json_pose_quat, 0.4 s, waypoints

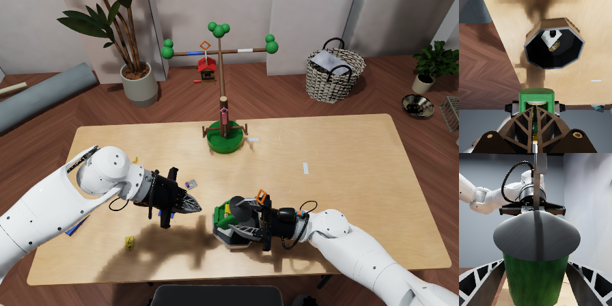R 362 -14 191, 4 96 26, 100 -4 -2, 56. L 364 63 221, -3 -74 -67, 100 -3 -1, 0. Camera 5 -15 974, 57 1 -82, 1 -100 -1
{"right": {"position": [0.362, -0.014, 0.191], "rotation": [0.553, -0.444, -0.416, -0.569], "gripper": 0.056}, "left": {"position": [0.364, 0.063, 0.221], "rotation": [0.280, 0.654, 0.639, -0.293], "gripper": 0.000}}

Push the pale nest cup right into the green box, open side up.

{"right": {"position": [0.362, -0.014, 0.190], "rotation": [0.554, -0.444, -0.416, -0.568], "gripper": 0.016}, "left": {"position": [0.364, 0.069, 0.223], "rotation": [0.281, 0.653, 0.640, -0.293]}}
